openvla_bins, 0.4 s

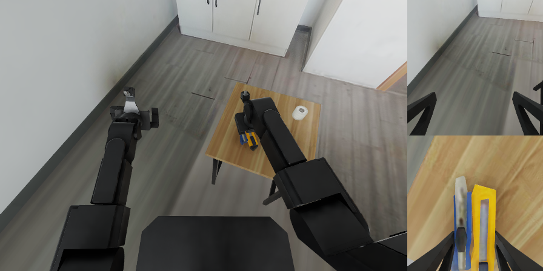R 159 -23 680, -2 32 95, 98 -18 8, 48. L -225 -90 642, -6 -49 87, 100 3 9, 99. Base. Camera 628, -2 -50 -87

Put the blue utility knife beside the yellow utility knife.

142 124 124 127 136 142 110 128 128 128 128 128 128 253 128 128 128
